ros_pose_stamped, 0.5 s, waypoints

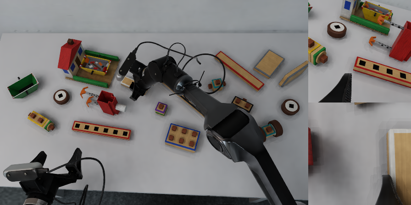R 447 110 15, 22 45 -87, 90 -43 0, 31. L 173 285 144, 92 -8 -39, 1 -97 23, 100. Camera 1 -6 849, 41 6 -91, 1 -100 -6
right_pose: {position: {x: 0.4468, y: 0.1102, z: 0.0150}, orientation: {x: -0.818, y: -0.514, z: -0.219, w: 0.135}}
right_gripper: {position: 0.0308}
left_pose: {position: {x: 0.1727, y: 0.2855, z: 0.1443}, orientation: {x: 0.831, y: 0.066, z: 0.545, w: 0.093}}
left_gripper: {position: 0.0998}

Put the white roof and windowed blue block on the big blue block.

right_pose: {position: {x: 0.4452, y: 0.0773, z: 0.0546}, orientation: {x: -0.827, y: -0.501, z: -0.218, w: 0.135}}
right_gripper: {position: 0.0000}
left_pose: {position: {x: 0.1728, y: 0.2855, z: 0.1445}, orientation: {x: 0.831, y: 0.066, z: 0.545, w: 0.093}}
